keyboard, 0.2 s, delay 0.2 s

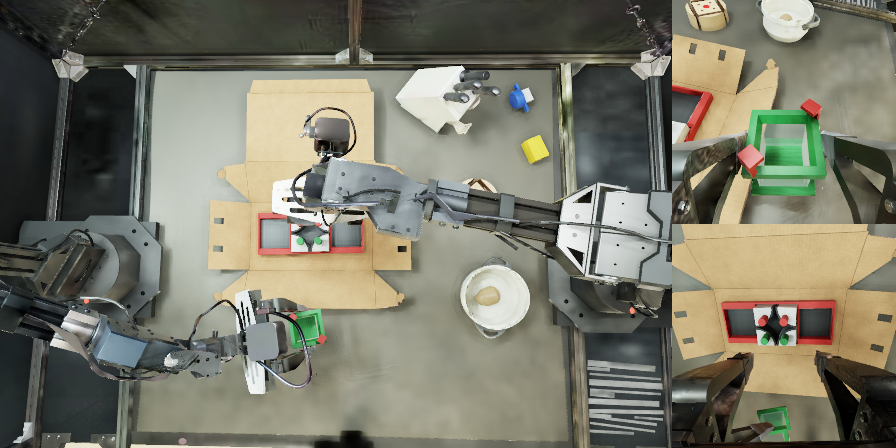R -43 691 89, -12 99 1, 99 12 -2, 56. L -74 731 -98, 78 62 8, 19 -11 -98, 56. Camera 860, -3 99 10, 100 3 0

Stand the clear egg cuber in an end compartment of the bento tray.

R> d18 r2 w9 k1 e2 x1 L> a7 r1 w19 k1 e2 x14
